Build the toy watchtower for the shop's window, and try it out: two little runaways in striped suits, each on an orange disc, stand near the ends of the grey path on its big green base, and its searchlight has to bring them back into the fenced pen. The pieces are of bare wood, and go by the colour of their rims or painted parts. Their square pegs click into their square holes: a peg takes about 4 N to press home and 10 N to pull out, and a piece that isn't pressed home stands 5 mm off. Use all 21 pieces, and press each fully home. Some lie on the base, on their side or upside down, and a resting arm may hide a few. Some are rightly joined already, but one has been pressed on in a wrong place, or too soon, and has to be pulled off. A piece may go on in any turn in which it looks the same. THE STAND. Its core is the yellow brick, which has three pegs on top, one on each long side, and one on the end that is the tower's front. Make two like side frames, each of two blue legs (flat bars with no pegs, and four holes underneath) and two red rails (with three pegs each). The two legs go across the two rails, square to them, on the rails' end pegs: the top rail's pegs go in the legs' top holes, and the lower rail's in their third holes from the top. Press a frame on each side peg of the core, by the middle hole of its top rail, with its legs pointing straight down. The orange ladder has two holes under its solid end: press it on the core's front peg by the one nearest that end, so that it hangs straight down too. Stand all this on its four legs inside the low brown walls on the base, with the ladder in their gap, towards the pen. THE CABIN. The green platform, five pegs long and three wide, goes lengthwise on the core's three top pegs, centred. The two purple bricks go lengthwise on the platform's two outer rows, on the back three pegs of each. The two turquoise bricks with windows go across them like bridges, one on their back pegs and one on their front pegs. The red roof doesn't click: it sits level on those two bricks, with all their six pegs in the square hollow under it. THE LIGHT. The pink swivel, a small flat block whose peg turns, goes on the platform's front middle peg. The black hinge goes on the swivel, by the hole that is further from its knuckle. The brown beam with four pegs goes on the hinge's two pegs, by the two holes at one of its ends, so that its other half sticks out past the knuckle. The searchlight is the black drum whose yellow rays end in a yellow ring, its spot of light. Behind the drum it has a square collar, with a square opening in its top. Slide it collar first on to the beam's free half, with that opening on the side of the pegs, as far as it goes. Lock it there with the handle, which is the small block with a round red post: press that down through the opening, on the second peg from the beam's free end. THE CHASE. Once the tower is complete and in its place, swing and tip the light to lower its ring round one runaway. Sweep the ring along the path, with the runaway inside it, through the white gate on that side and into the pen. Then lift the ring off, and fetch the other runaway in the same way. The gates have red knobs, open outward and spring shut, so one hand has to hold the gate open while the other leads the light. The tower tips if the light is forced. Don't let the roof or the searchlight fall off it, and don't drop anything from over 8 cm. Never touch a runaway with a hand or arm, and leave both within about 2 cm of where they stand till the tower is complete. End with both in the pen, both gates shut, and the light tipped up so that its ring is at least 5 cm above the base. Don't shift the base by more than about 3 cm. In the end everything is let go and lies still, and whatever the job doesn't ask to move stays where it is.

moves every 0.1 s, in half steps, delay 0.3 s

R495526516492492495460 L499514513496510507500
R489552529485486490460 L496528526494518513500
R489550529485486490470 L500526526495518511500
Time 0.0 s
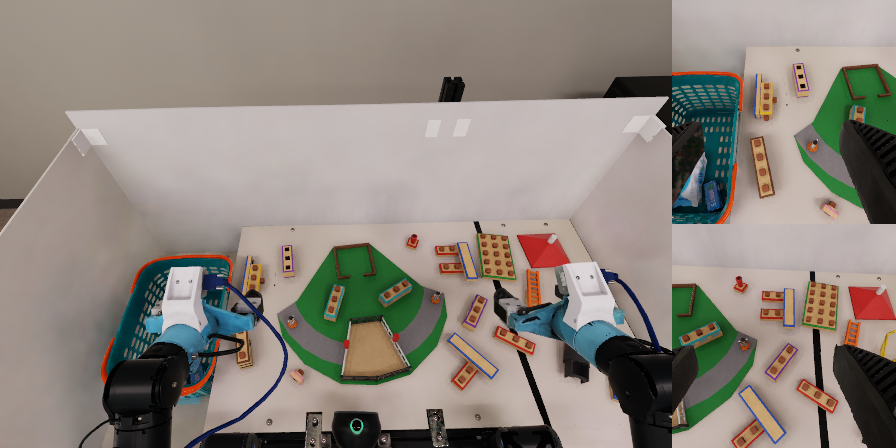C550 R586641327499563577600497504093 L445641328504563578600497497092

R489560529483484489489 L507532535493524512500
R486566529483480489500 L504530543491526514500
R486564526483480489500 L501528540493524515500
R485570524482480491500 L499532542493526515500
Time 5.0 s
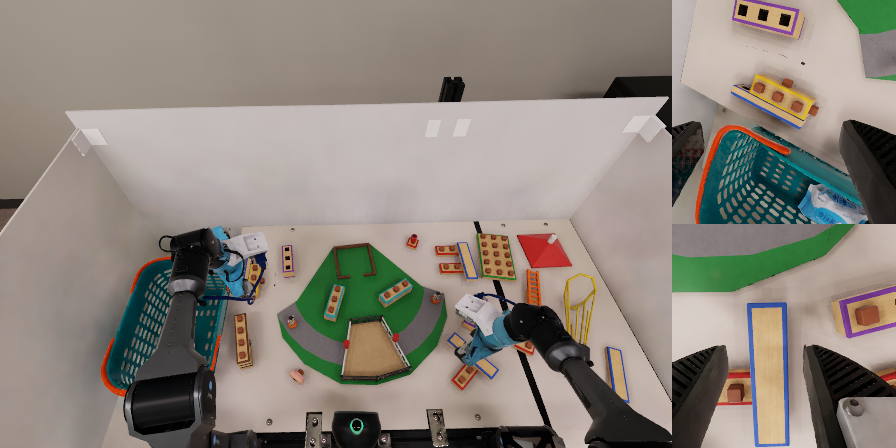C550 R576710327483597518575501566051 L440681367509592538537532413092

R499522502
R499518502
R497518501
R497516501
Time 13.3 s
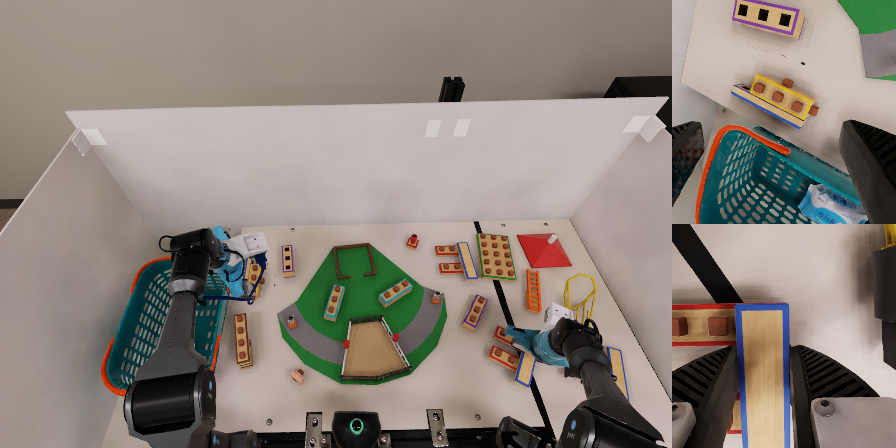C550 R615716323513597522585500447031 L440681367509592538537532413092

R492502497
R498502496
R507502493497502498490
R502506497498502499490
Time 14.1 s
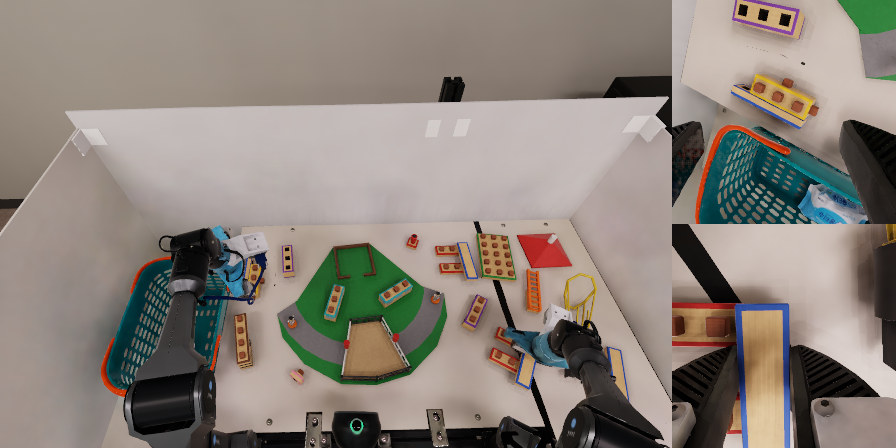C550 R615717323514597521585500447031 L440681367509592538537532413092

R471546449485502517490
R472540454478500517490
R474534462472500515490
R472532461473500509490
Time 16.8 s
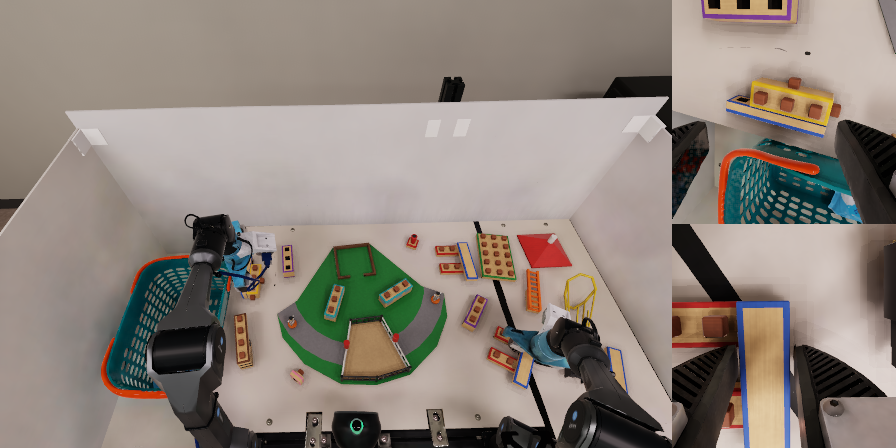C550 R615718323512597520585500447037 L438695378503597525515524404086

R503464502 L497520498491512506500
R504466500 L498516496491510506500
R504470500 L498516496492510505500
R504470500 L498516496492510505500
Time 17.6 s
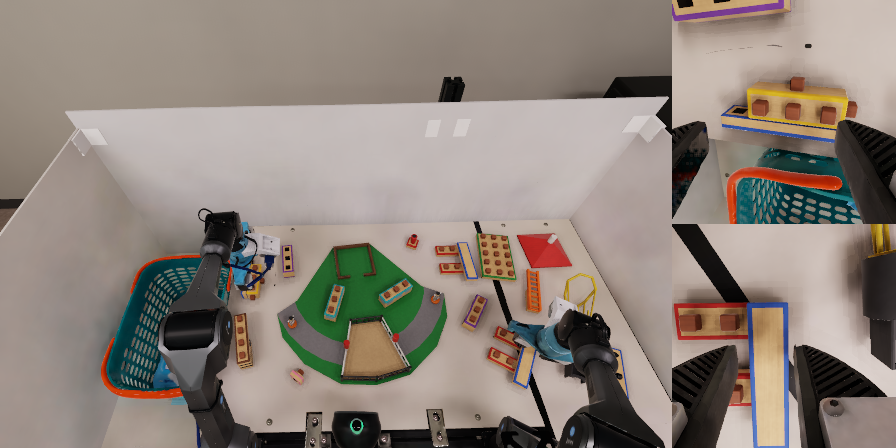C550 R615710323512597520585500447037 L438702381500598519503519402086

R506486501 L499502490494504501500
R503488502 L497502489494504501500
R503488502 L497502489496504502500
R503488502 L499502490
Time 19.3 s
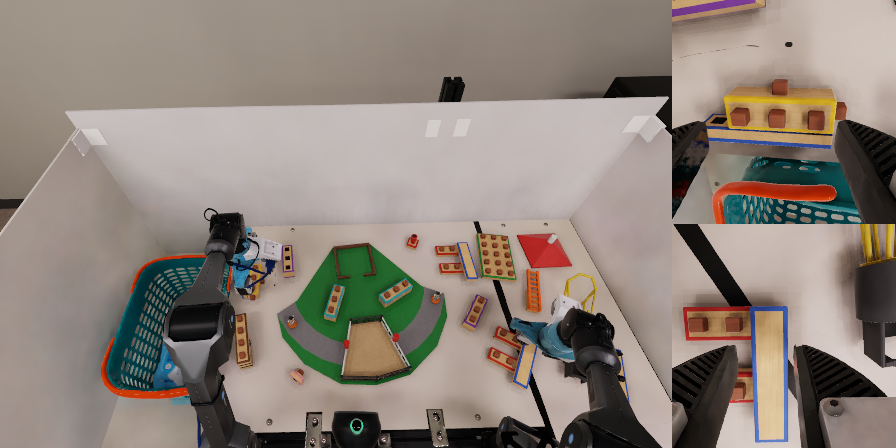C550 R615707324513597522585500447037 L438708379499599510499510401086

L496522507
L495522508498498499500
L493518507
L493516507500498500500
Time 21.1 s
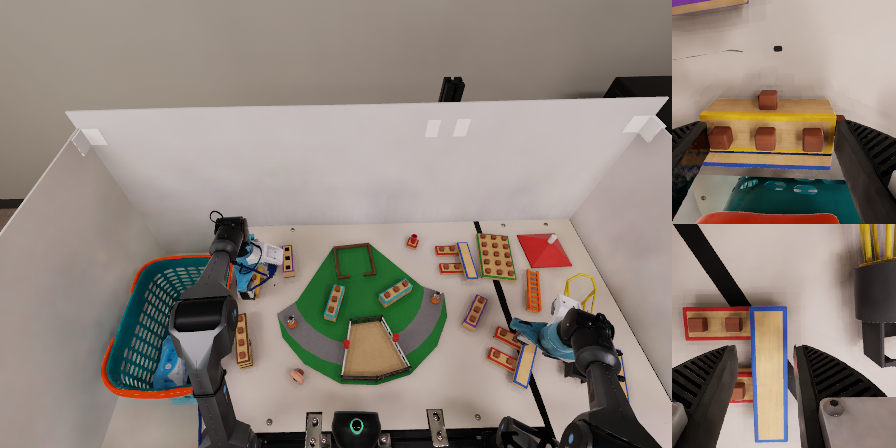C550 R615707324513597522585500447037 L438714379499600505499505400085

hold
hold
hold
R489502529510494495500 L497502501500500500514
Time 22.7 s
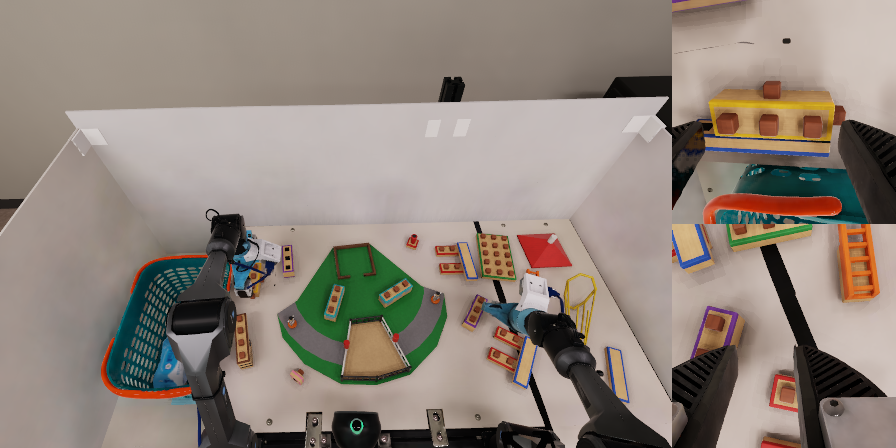C550 R603704346514583554594506467037 L437711379499600508499508400090

R432490533523482505500 L507474497506500499500
R431492530522482507500 L507482497
R452496520516488505500 L508482495
R459498512511490505500 L508482495
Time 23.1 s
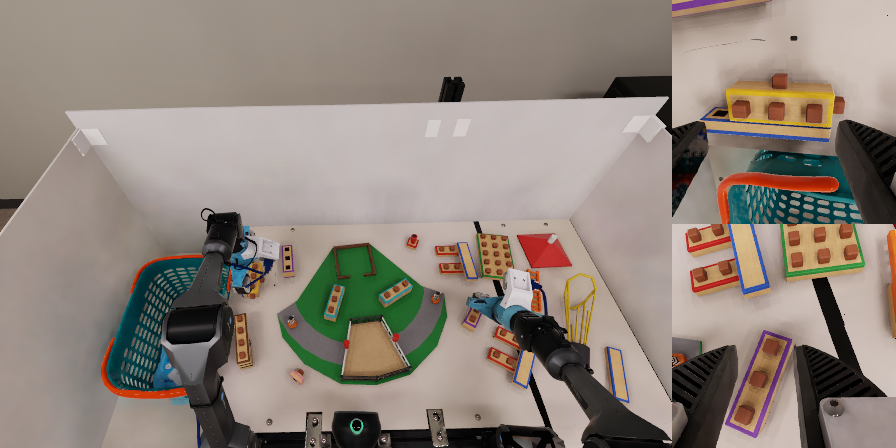C550 R593702354507575566597511478037 L437705380498599513499513401087

R462500507508490505500 L508484495
R464500505508490505500 L505486496
R468502506508492505500 L505492496
R472504504507492504500 L503496495
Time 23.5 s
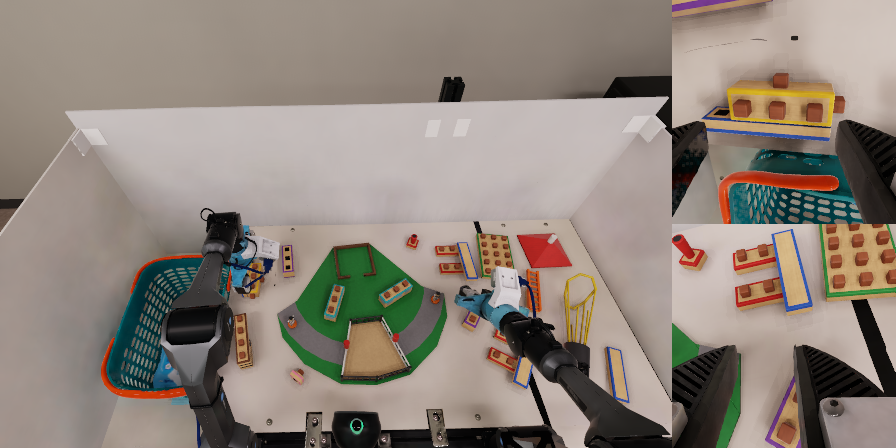C550 R585699358500568573598515486037 L437705380498599514499514401087

R477504502505494503500 L503500495
R478504501505494503500
R480506502505496503500
R480506502504496505500
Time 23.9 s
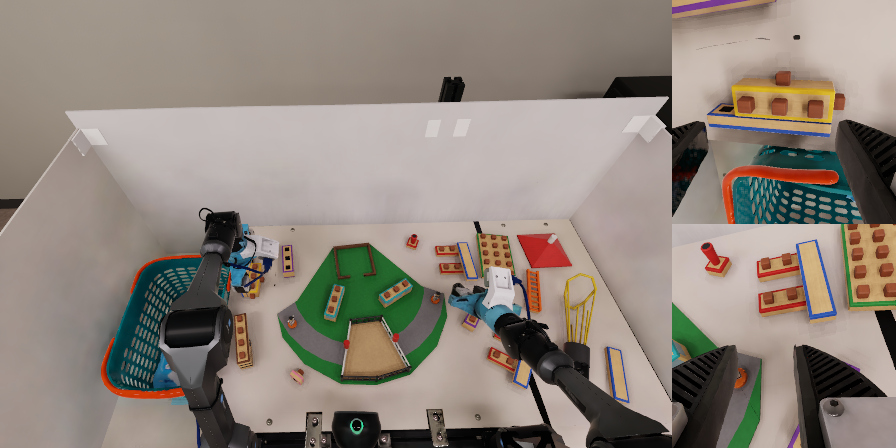C550 R580698359494564577598518493037 L437703380498599515499515401087

R484506499
R489508498
R495510497
R497510498
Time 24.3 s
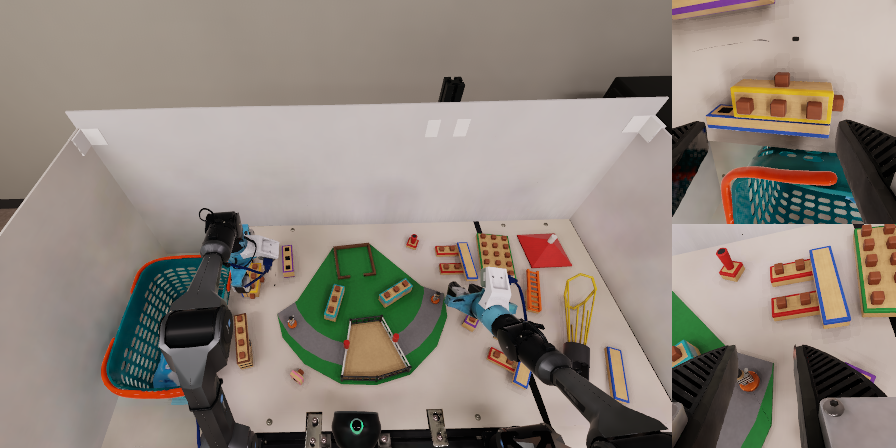C550 R578697360492562578598519495037 L437703380499599515499515401087

R497510498
R497510498
R498508496
R499506497
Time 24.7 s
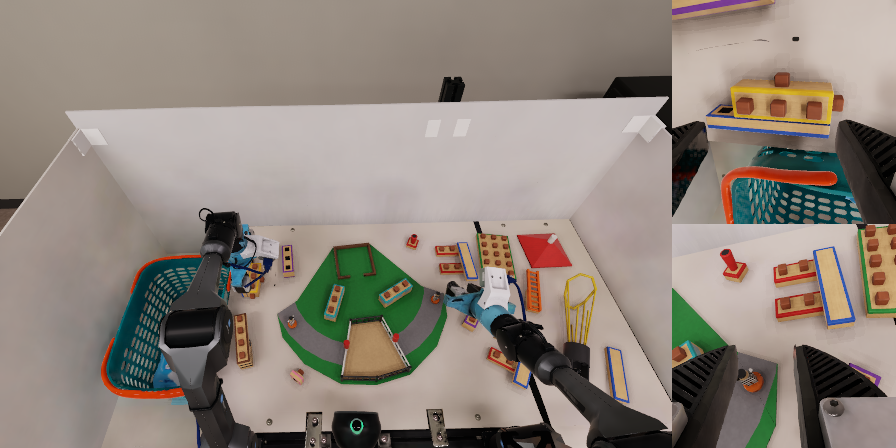C550 R577697360491561579598520496037 L437703380499599515499515401087

hold
hold
hold
hold
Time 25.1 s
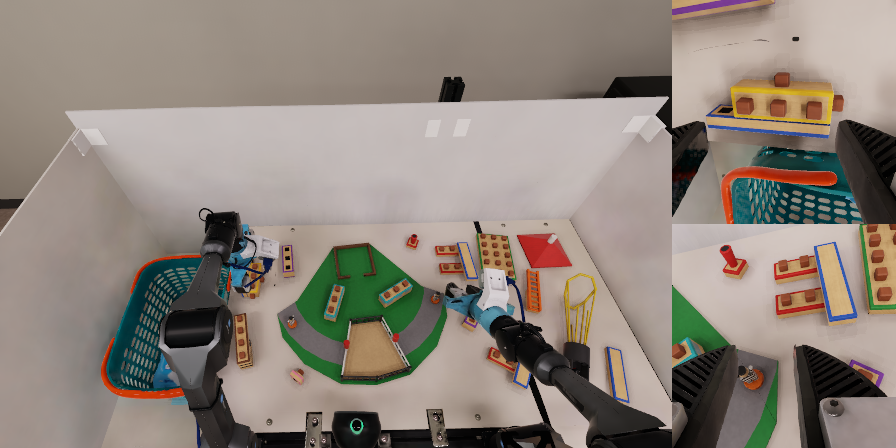C550 R577698360491562578598520496037 L437703380499599515499515401087

L504518505494502501500
L505534508490502501500
L506534509490502501500
L503538507490502501500
L502534504490502501500
L501532503493500500500
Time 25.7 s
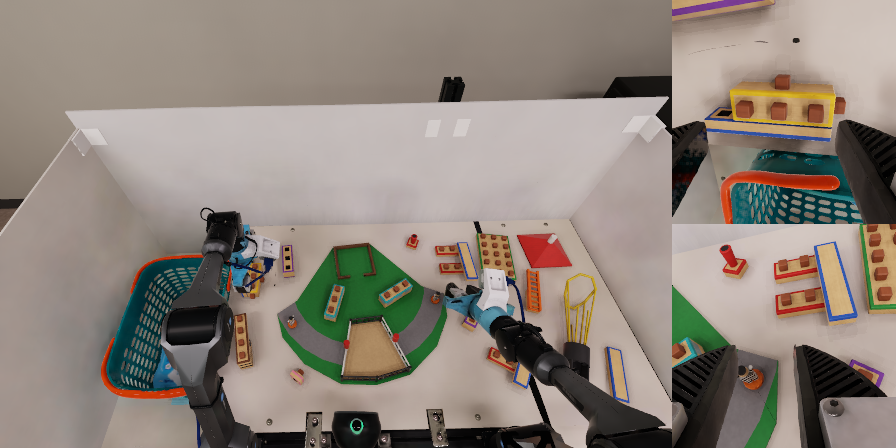C550 R577698360491562578598520496037 L437705380499599513499513401087

L501528503493500500500
L501526503493500500500
L500526504494502501500
L501524503494502501500
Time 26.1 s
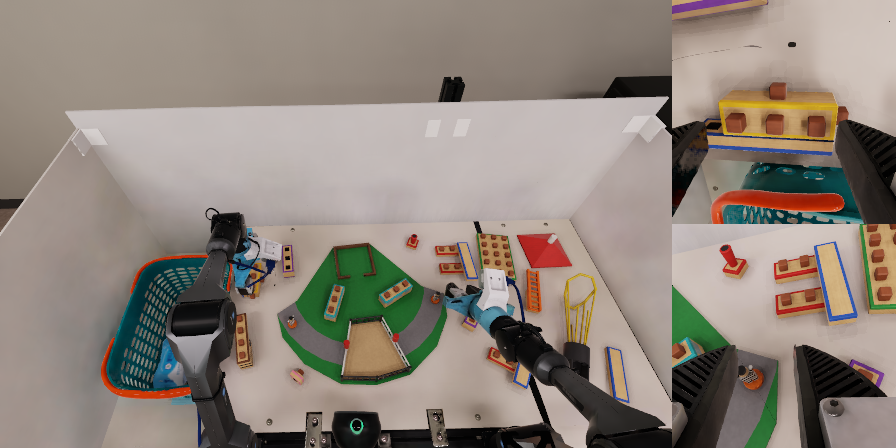C550 R577698360491562578598520496037 L437710380499600509499509400087

L501520503
L501518503
L500514504
L500512504
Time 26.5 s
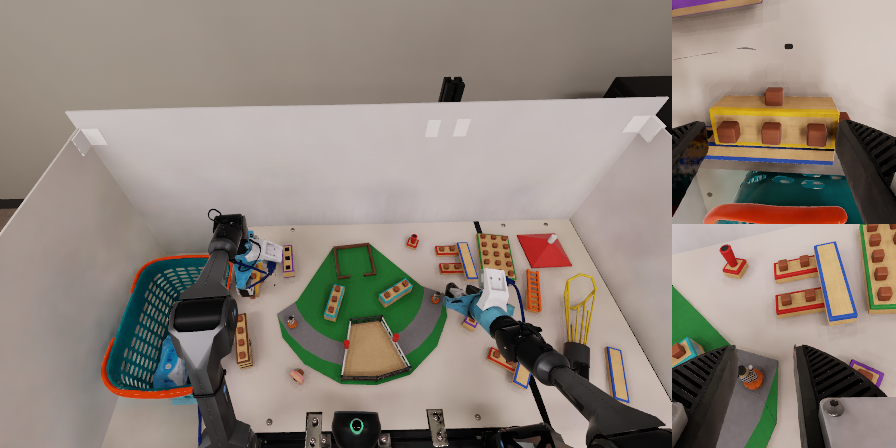C550 R577698360491562578598520496037 L437713380499600506499506400087

L501512503
L501512503
L501512503
L499512502
L501510503497500501460
L499510502497500501460
L499512502497500501460
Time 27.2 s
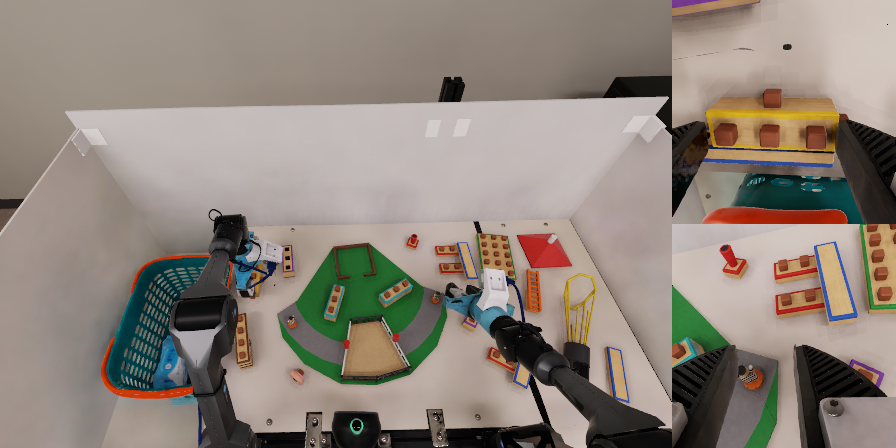C550 R577698360491562578598520496037 L437714380499600506499506400087

L500510500499500502460
L500510500499500502460
L500510500
L500508500
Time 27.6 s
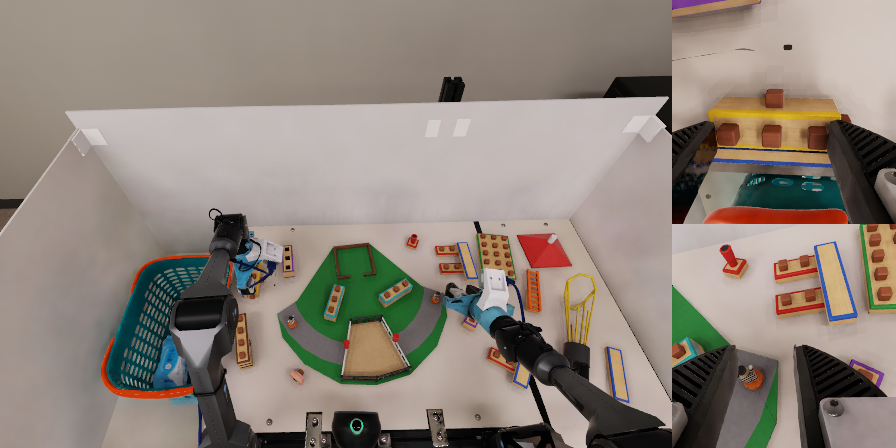C550 R577698360491562578598520496037 L438713380499600505499505400074

L500508500
L500508500
L500508500
L500508500
L500508500
L499508502
L500508500
L500508500
L500508500
L500508500
L500508500
L510504488
L521502478
L525502471
L528504466
L532506464496498495490
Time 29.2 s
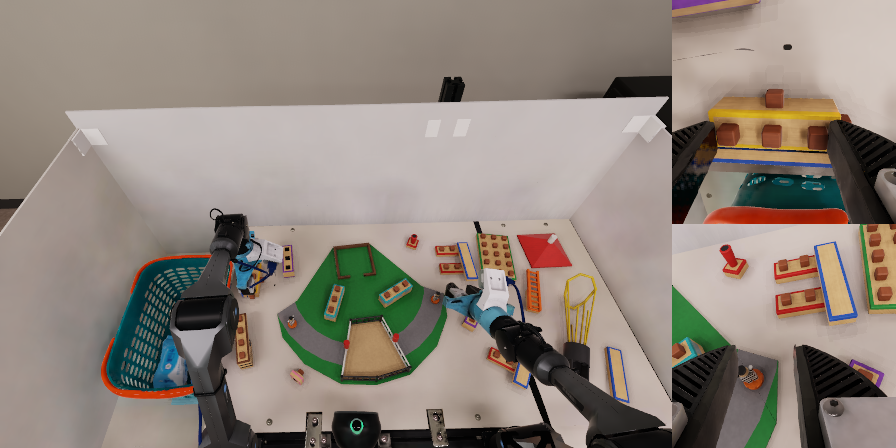C550 R577698360491562578598520496037 L438713380498600506498506400074

L533508462494496494490
L535508459493496493490
L538510458490496494490
L538510455488496493490
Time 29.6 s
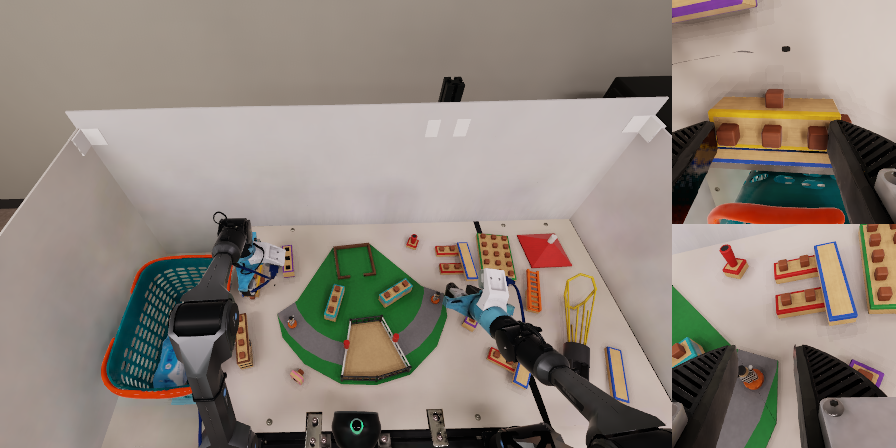C550 R577698360491562578598520496037 L438713380496599510496510401074

L535512456488496493490
L530510460488496493490
L528510463488494493490
L527510465488494493490
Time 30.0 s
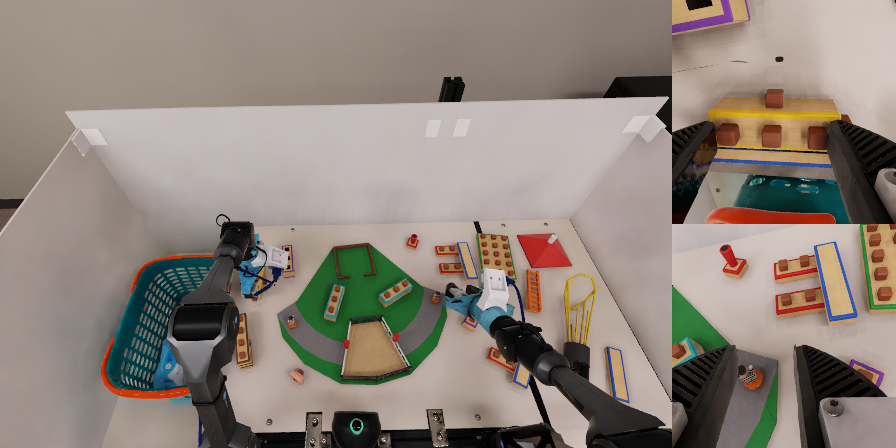C550 R577698360491562578598520496037 L440713378496599512496511401074

L527510465488494493490
L525512464488496493514
L524512465488496493509
L520510468483496494507
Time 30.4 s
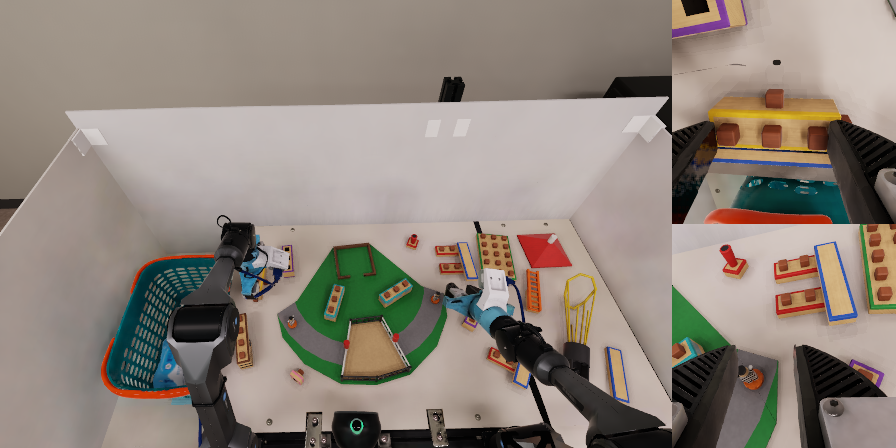C550 R577698360491562578598520496037 L441713378496599512496512401074

L509508478479498496500
L506508480481498497500
L502506482485498498500
L501504484489498498500
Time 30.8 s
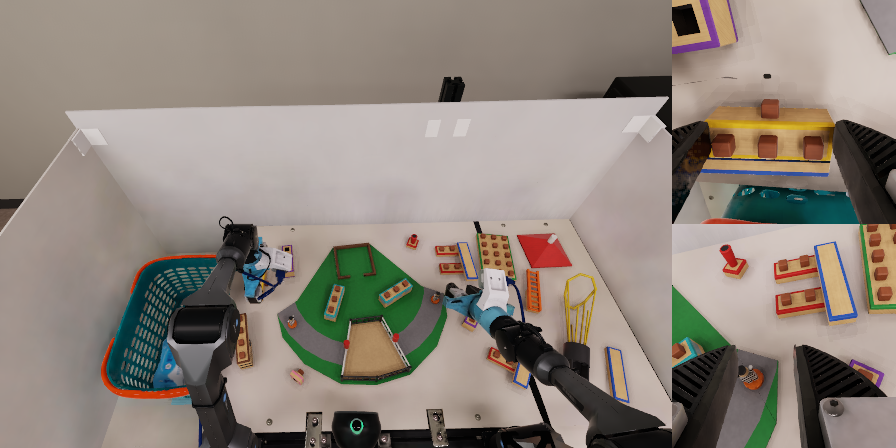C550 R577698360491562578598520496037 L444713375498600509497509400083

L500504486491498499500
L499504487491498499500
L497504486493498500500
L497502489494500499500
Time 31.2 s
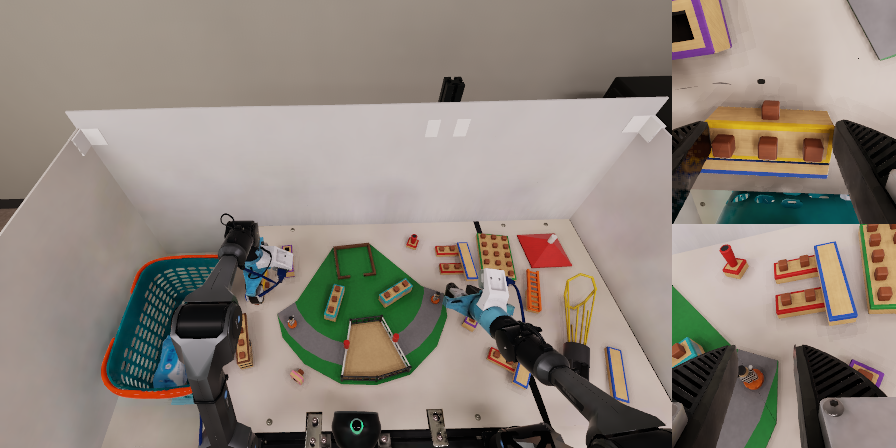C550 R577698360491562578598520496037 L444714375499600505498505400083

L496502491
L495502492
L496502495
L495502497
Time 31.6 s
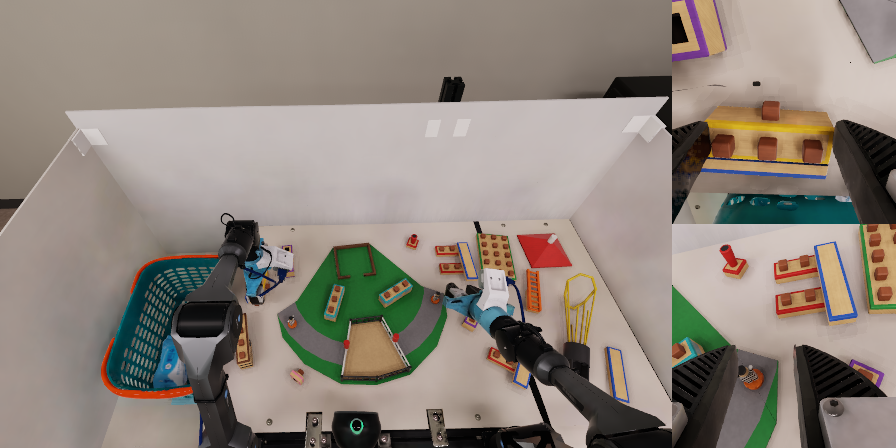C550 R577698360491562578598520496037 L445714374499600502498502400083

L495502497
L495500497
L495502497
L495502497
L495500497
L498500496
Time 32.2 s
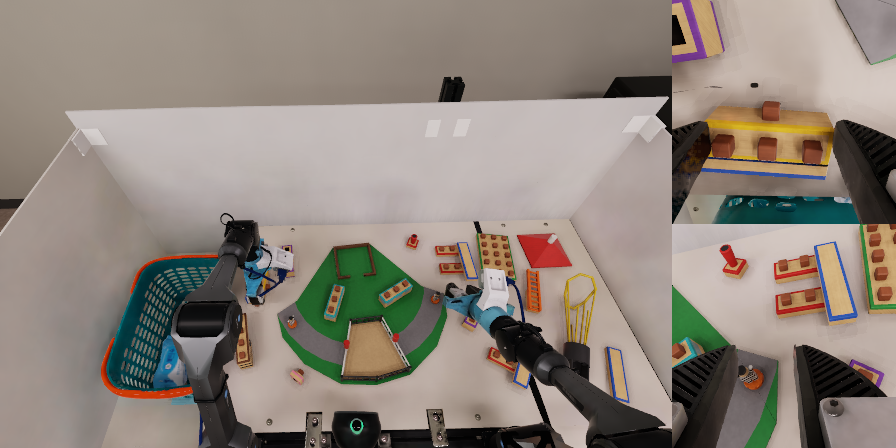C550 R577698360491562578598520496037 L445714374500600502498502400083

L498500496
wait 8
L493502500499504502500
L487502501499508502500
L487502501499508502500
L483502504499508502500
L477502507498510503500
L474500507500508504500
L477504507500506504500
L479508508
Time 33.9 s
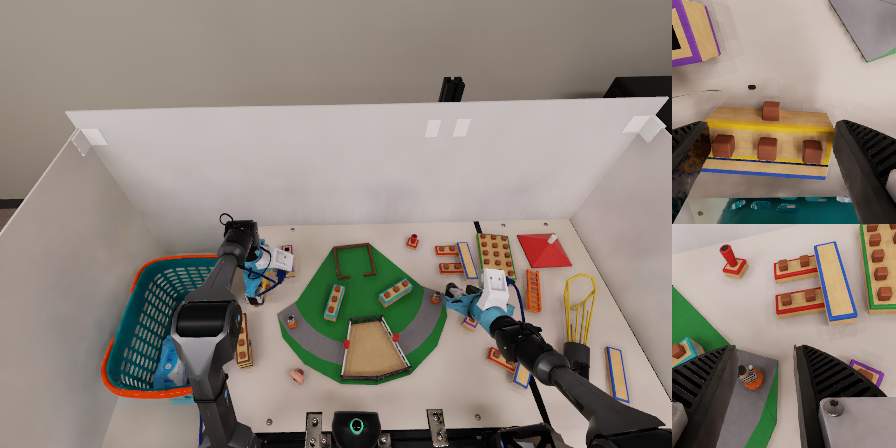C550 R577698360491562578598520496037 L445714373501600501494501400083

L479506508
L479506508
L479506508
L479506508
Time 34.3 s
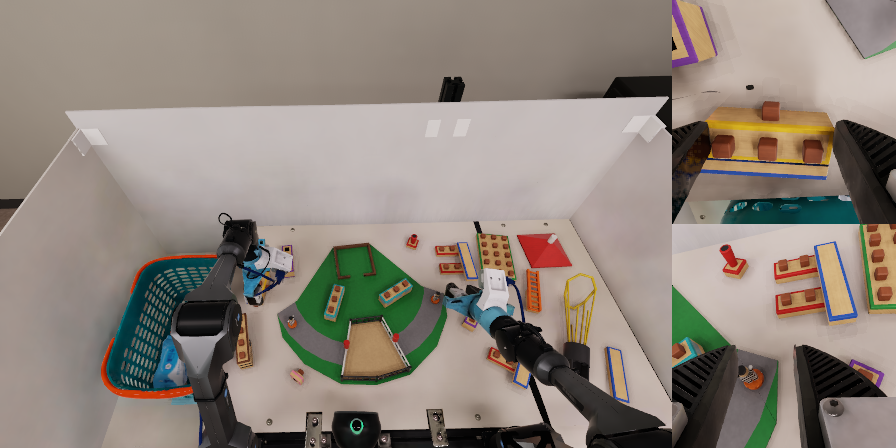C550 R577698360491562578598520496037 L445714373501600500492500400083

L479506508
L479506508
L479506508501502506460
L479506508501502506460
L479506508501502506460
L480506509501500506460
L480506509501500506460
L480506509501498506460
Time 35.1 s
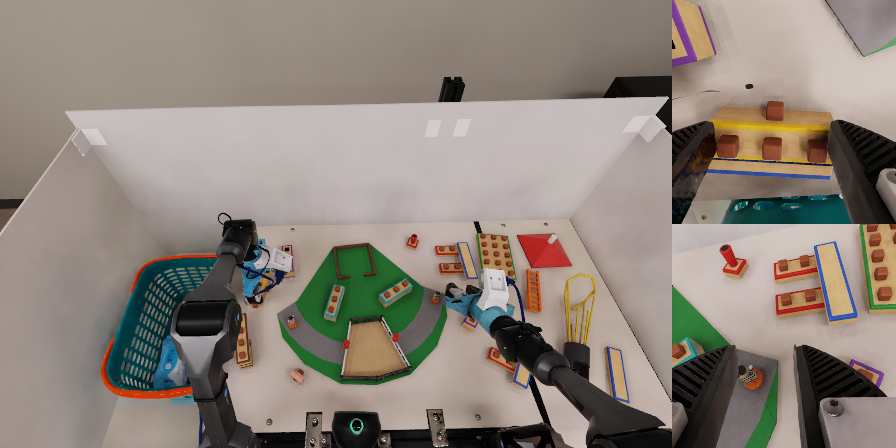C550 R577698360491562578598520496037 L445714373501600500491500400076

L480506509
L480506509
L480506509
L480506509
L481506507
L481506507
L480506509
L480506509
L480506509
L480506509
L481506507
L480506509
L480506509
L492502502501500503490
L501498498499500502490
L504498498
L502498497499500502514
L498498496499500502512
L498498496499500502510
